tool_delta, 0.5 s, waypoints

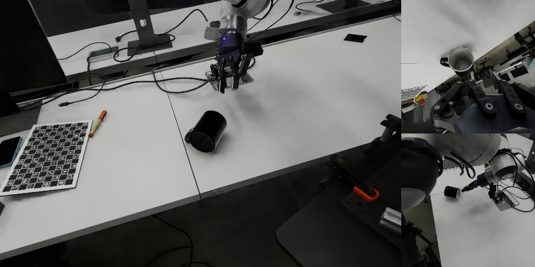R 31 419 651, -16 55 -82, 82 -38 -41, 39. Camera 542, -8 67 74, 99 12 0

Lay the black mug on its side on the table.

R498503502497500501499
